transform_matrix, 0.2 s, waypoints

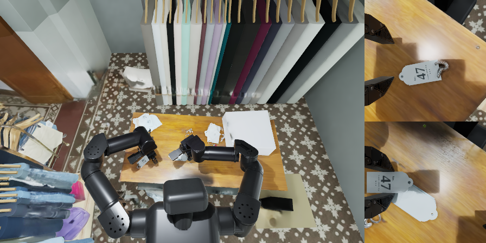R 392 -42 44, 0 0 -100, 84 54 0, 43. L 383 193 38, 2 -2 -100, 84 55 0, 66. Camera 11 6 1285, 46 -1 -89, -2 -100 1
right matrix: -0.543 0.840 0.002 0.392 0.840 0.543 0.000 -0.042 -0.001 0.002 -1.000 0.044; gripper: 0.043
left matrix: -0.545 0.838 0.015 0.383 0.838 0.546 -0.019 0.193 -0.024 0.002 -1.000 0.038; gripper: 0.066

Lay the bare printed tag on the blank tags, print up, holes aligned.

right matrix: -0.437 0.899 0.001 0.393 0.899 0.437 -0.001 -0.030 -0.002 0.001 -1.000 0.043; gripper: 0.039
left matrix: -0.587 0.810 0.010 0.381 0.810 0.587 -0.009 0.208 -0.013 0.003 -1.000 0.037; gripper: 0.065
